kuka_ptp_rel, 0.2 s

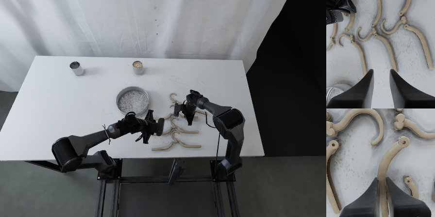R joints 31 112 -68 1 51 -61, 302 -120 30, 0 0 -100, 100 0 0, 12. L joints -54 70 -41 0 36 50, 182 70 143, 29 -37 -88, -92 13 -36, 22. Camera -165 25 1021, 47 0 -89, 3 -100 1

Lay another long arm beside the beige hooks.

R: PTP_REL {A1 0.10, A2 0.17, A3 0.22, A4 0.01, A5 -0.37, A6 0.09}
R: GRIP(0.0)
L: GRIP(22.1)
